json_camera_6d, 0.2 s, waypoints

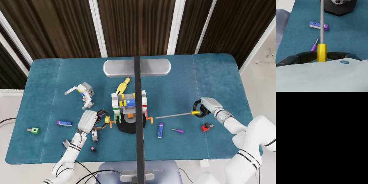R 299 109 1175, -68 46 57, -14 -85 51, 17, tips -8 100 116, -25 115 147, -24 69 86, -40 74 74, -55 78 62. L -154 139 1123, 78 4 62, 8 -100 -3, 31, tips -12 94 121, 3 123 150, 10 72 83, 28 75 80, 45 79 71. Camera 1238, -1 -49 -87
{"right": {"position": [0.299, 0.109, 1.175], "rotation": [-0.719, -0.265, -0.643, -0.141, -0.850, 0.508], "gripper": 0.017, "thumb": [-0.008, 0.100, 0.116], "index": [-0.025, 0.115, 0.147], "middle": [-0.024, 0.069, 0.086], "ring": [-0.040, 0.074, 0.074], "little": [-0.055, 0.078, 0.062]}, "left": {"position": [-0.154, 0.139, 1.123], "rotation": [-0.620, -0.079, 0.781, 0.084, -0.996, -0.034], "gripper": 0.031, "thumb": [-0.012, 0.094, 0.121], "index": [0.003, 0.123, 0.150], "middle": [0.010, 0.072, 0.083], "ring": [0.028, 0.075, 0.080], "little": [0.045, 0.079, 0.071]}}

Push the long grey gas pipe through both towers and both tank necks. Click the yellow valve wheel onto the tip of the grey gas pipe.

{"right": {"position": [0.298, 0.080, 1.179], "rotation": [-0.723, -0.270, -0.636, -0.134, -0.848, 0.512], "gripper": 0.000, "thumb": [-0.008, 0.100, 0.116], "index": [-0.025, 0.115, 0.147], "middle": [-0.024, 0.069, 0.086], "ring": [-0.040, 0.074, 0.074], "little": [-0.055, 0.078, 0.062]}, "left": {"position": [-0.166, 0.115, 1.118], "rotation": [-0.640, -0.103, 0.761, 0.051, -0.995, -0.091], "gripper": 0.000, "thumb": [-0.012, 0.094, 0.121], "index": [0.003, 0.123, 0.150], "middle": [0.010, 0.072, 0.083], "ring": [0.028, 0.075, 0.080], "little": [0.045, 0.079, 0.071]}}
